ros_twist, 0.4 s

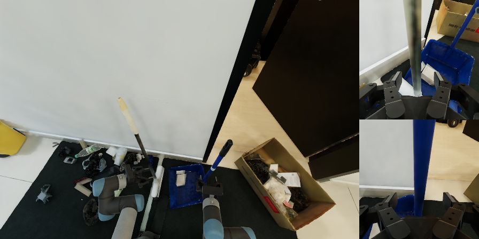R 403 -63 323, 82 6 -57, 7 -100 0, 76. L 379 293 271, 48 -68 -56, -73 -66 17, 55. Camera 214 42 1198, 54 12 -83, 18 -98 -3

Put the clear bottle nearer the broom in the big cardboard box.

right_twist: {linear: {x: -0.172, y: 0.066, z: 0.004}, angular: {x: -0.01, y: 0.28, z: -0.04}}
right_gripper: {position: 0.076}
left_twist: {linear: {x: -0.155, y: 0.195, z: 0.046}, angular: {x: 0.15, y: 0.06, z: 0.09}}
left_gripper: {position: 0.055}
